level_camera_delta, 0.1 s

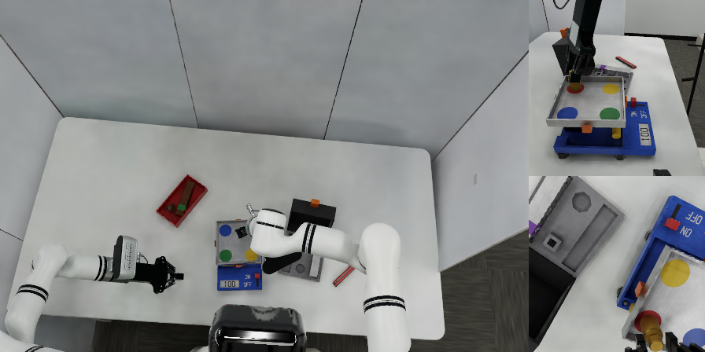R -34 1190 330, -15 95 28, -88 0 -47, 27. L -217 1203 198, 77 64 2, 2 0 -100, 2. Camera 1323, 0 93 37, 100 0 0

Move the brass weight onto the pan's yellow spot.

R500501498500500500499 L500500500500500500499
